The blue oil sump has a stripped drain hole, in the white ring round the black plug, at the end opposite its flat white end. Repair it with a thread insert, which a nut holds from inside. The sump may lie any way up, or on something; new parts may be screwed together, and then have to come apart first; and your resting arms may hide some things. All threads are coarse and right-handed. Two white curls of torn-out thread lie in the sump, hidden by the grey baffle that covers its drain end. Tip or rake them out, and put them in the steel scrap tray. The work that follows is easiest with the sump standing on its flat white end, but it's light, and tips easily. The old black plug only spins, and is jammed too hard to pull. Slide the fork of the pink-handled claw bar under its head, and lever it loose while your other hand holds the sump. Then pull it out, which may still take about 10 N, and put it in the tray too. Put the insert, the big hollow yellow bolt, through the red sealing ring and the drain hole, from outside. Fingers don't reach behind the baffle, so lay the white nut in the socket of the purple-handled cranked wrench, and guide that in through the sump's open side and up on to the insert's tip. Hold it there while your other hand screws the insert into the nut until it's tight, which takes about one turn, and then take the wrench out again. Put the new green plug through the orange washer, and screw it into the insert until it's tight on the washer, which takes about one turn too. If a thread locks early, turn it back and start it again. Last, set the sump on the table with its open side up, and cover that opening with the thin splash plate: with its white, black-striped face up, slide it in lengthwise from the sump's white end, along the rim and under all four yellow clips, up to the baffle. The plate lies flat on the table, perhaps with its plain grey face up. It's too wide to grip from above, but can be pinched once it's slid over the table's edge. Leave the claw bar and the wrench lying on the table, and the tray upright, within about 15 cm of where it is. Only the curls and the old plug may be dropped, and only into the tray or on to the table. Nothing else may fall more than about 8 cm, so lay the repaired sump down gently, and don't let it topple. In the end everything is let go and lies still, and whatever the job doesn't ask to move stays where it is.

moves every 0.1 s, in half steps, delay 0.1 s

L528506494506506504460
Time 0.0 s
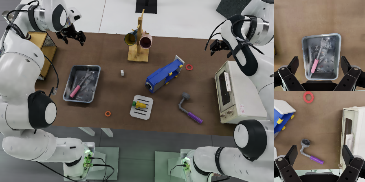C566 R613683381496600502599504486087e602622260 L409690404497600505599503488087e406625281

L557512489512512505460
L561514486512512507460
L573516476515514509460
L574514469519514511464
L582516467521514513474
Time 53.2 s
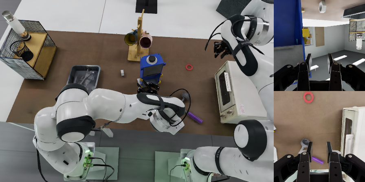C566 R613683381496600502599504486030e602622260 L503713356446517582416496445037e442637286

L411492511495478484500
L432490508497484486500
L428490508497484486500
L424494507499482484500
L412496505497476482500
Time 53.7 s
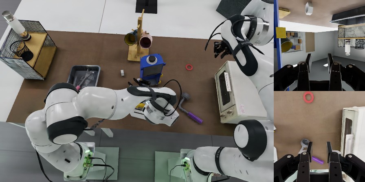C566 R613683381496600502599504486030e602622260 L489714358437525573424500435037e436633283

L434494504499482486500
R478490505502502500500 L430496504501480484500
R454478509506504500500 L424498503501478482500
R441470512508504502500 L420502501501476482500
R423462515510506501500 L418500503501476480500
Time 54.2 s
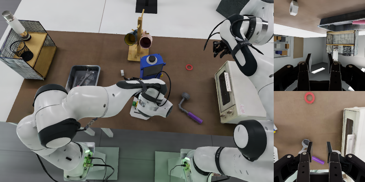C566 R609682382497600503599504486030e601622260 L475716359429534562436505424037e430629280

R415458517512508501500 L420500501501474480500
R409456520512510501500 L422500499503474480500
R429466516510508501500 L442498498503482486500
R429466516512508501500 L444500497503482486500
R427468516512510501500 L442504494503480484500
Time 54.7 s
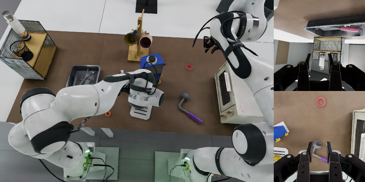C566 R595675384497600509598505483030e599622259 L461718360424542550449510414037e425626275

R417464517514512499500 L436506494503476482500
R433470514512510499500 L448502495503482484500
R429472512512512497500 L448500497505480484500
R428474510514514497500 L446502495505480484500
R421474511516514495500 L442504494505476482500
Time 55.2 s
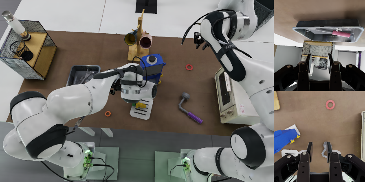C566 R581669386497599515597507478030e598622258 L451720359423550538464514408037e421625271

R436480508514512495500 L452502495505482486500
R432484502512512495500 L452504495505480486500
R428488500512512495500 L452504495507480486500
R418490499514512495500 L447508493507476484500
R434492500512510495500 L458504495507482486500
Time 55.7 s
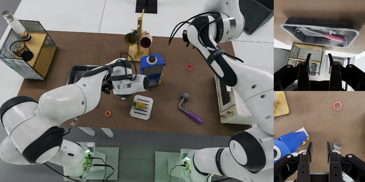C566 R566667385499598520596507472030e596622257 L441723358423558528479518404037e419623267

R432498494512510497500 L458504497507480486500
R429504490510510499500 L460506494507480486500
R421508485512512499500 L456508495507476484500
R437510486510510499500 L464506496507482486500
R437518480510510499500 L462506496507480486500
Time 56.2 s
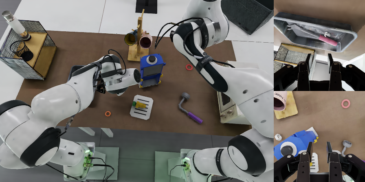C566 R551666383500597525594508468030e594622256 L433725358427565519495522403037e416623264

R436522476508508500500 L462506494509480485500
R428528470508510500500 L458508495509476483500
R442524473508508500500 L466504496507482488500
R444528469508508500500 L466504496507480488500
R444534465508508500500 L468506496509480485500
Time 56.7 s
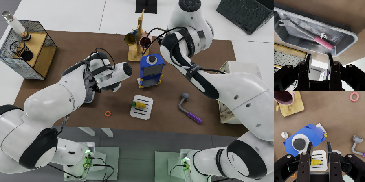C566 R538670378500597526593510464030e592622255 L426728358431572511510525404037e414622262

R437538460508508500500 L466510494509476483500
R452534465508506500500 L470506496507482488500
R454538461508506500500 L470506496509480487500
R455542459508508500500 L470508496509478487500
R449548451508508500500 L468510494511476485500
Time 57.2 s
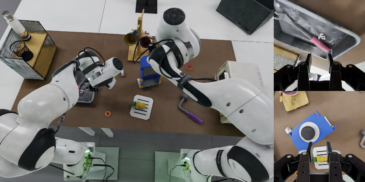C566 R526676371500596527592511462030e591621253 L420730358438578506525527407037e412622259

R460540460506506500500 L472508494509480489500
R463546456508506500500 L472508496509480487500
R465550454508508500500 L474508494509478487500
R463558448508508500500 L472510496511476485500
R471548456508506498500 L476506495509480489500
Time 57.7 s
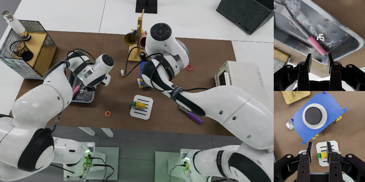C566 R517684363500596528590512459030e591621250 L415733358446584501541528413037e411622257

R477552455510506497500 L474508496509480489500
R481558453512506497500 L476510493509478487500
R479568447512508495500 L472512494511476485500
R485556455512506495500 L476508495507480490500
R493562458516506495500 L474508496509480489500
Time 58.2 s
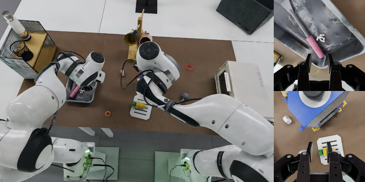C566 R510695354503595530589511456030e590621247 L409735357454589499555528421037e409622255

R500568462522506493500 L476508495509478487500
R504580460525504490500 L474512494511476485500
R506564464522504493500 L478508493507480490500
R513566477529498490500 L470512494509476485500
R522566495541494487500 L466516494511468481500
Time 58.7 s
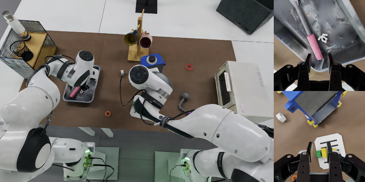C566 R509707348509591540589511456030e589622243 L405737357463593498568526431037e408622254

R523564513549486487500 L458520495515462477500
R521562521551480487500 L449524493515458475500
R518550527549474489500 L451540493515462477500
R514540533547470489500 L455556493513466481500
R508534532543466489500 L471546492507478490500
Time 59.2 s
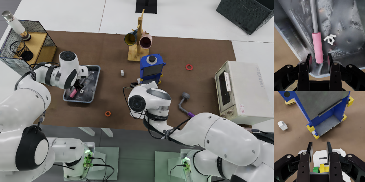C566 R510718353509574567595514471030e587622241 L396743358479598501585519451037e406622252

R502534530539462490500 L488532493502488496500
R499538522533458488500 L502516498
R499546518529454488500 L506508502
R501556510523452487500 L506506502
R502562504515454485500 L506506502
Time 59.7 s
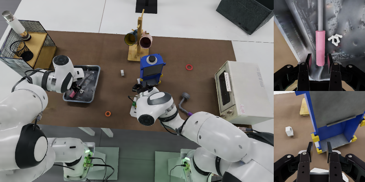C566 R510723359495554584600509500030e584623242 L394746357482598502588517456037e406622253

R500556498507464490500 L506506502
R496548500502474494500 L506504502
R492542502500480496500 L502500504
R490536505498484496500 L500498504
R489532509498488498500 L498496504
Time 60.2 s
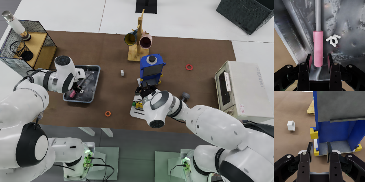C566 R511730361484551585598502517030e583623249 L395748356481598501588517456037e406622254

R489528511500490498500 L496496504
R489526511500490500500 L496496502
R491526511500492500500
R491524511500492498500
R492520506500494500500 L498500496
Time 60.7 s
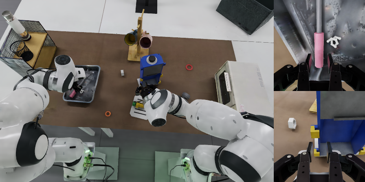C566 R510733363481550584598500522030e584623255 L395747357481598501588517456037e406622254

R492516500 L498500496
R494512498 L498500496
R496508496
R498506496
R498506496
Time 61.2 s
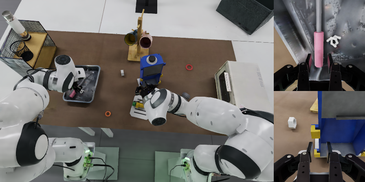C566 R510734364480550584597500523030e585623258 L395747357481598500588517456037e406622254

R500506496
R500506496
R502504498
R502504498
hold
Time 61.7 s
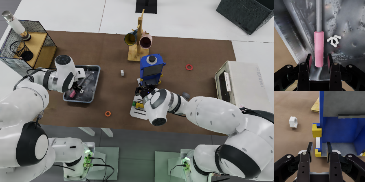C566 R509735364479550584597501524030e585623259 L394747357481598500588517456037e406622254

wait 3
R499510516 L494516498504500498500
R496518528 L490528497506500496500
R492526539500498498500 L486538497508500496500
R488524533 L488538497508502496500
R486522533 L492538496506502496500
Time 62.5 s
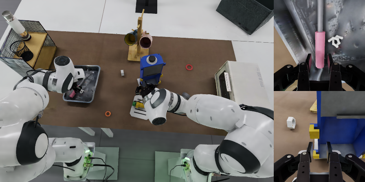C566 R510737367479549585597500524030e586624263 L393750357482598501589517457037e406622255

R486520531 L496534498506502498500
R488516531 L496532500504504498500
R490516529 L496532500
R492514529 L496530500
R494514526 L496530500
